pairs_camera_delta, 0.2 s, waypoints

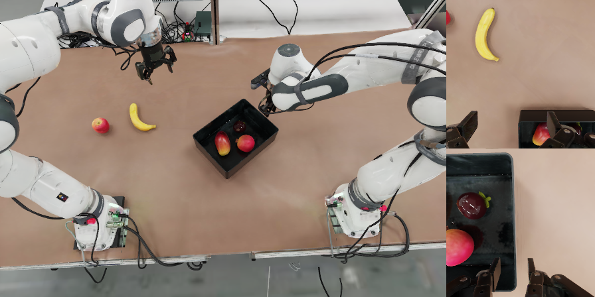R 210 -161 1101, 2 44 90, 75 -60 28, 35. L -235 -272 954, 1 45 89, 76 -59 29, 84. Camera 1076, -1 -44 -90

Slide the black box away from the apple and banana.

R: position x=-3 y=+4 z=+9 rotation rx=-0.1 ry=+0.0 rz=+0.0 grip=+1 | L: position x=+1 y=-2 z=+1 rotation rx=+0.1 ry=-0.1 rz=-0.1
